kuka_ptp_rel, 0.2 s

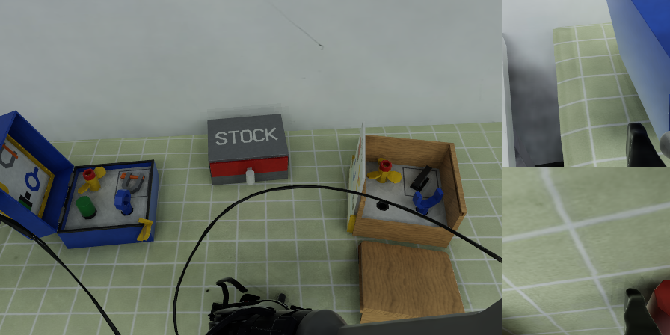R joints 68 123 -77 -39 53 -70, 255 27 16, 47 -15 -87, 30 95 -1, 34. L joints 44 96 -37 76 -46 -41, 359 432 119, 86 -12 -50, -13 -99 1, 29. Camera 24 42 581, 67 2 -74, -1 -100 -4

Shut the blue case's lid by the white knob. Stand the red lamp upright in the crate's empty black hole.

R: PTP_REL {A1 0.15, A2 0.12, A3 -0.24, A4 -0.26, A5 0.32, A6 0.26}
R: GRIP(29.2)
L: PTP_REL {A1 0.18, A2 0.14, A3 -0.36, A4 0.67, A5 -0.12, A6 -0.58}
L: GRIP(24.5)
